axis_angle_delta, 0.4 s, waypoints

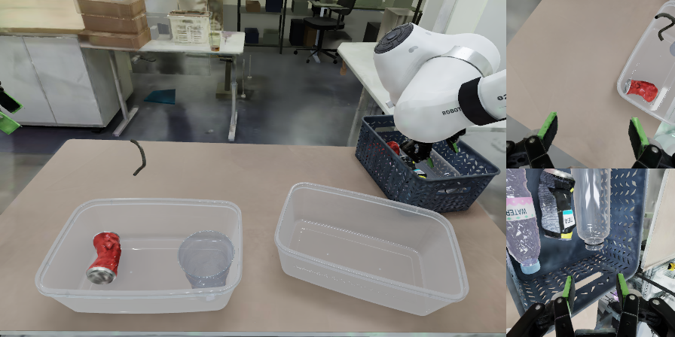R 481 -449 154, 11 -63 -77, 13 -76 64, 54. L 388 419 270, 17 -47 -87, -88 -47 8, 83. Camera -94 20 545, 79 -4 -61, -2 -100 4

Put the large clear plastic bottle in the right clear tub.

right position: 1.6 -9.1 -10.8; rotation: -0.59 -0.24 -0.77 0.7; gripper: 5.4
left rotation: -0.40 0.49 -0.77 0.1
